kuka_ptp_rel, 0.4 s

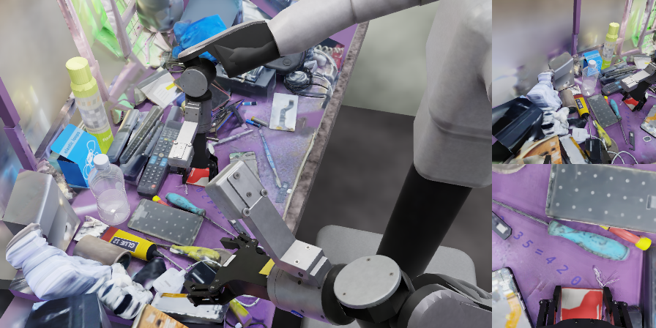R joints 68 -10 -88 -21 14 24 61, 521 75 14, 0 26 -96, 100 0 0, 57. L joints 28 41 -57 -120 -17 56 -68, 357 428 289, 74 -31 -59, -38 -92 1, 70. Camera 233 707 818, 17 -65 -74, -97 -25 -1

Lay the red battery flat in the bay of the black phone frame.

R: PTP_REL {A1 -0.13, A2 0.92, A3 0.08, A4 -2.99, A5 0.13, A6 1.95, A7 -0.59}
R: GRIP(45.3)
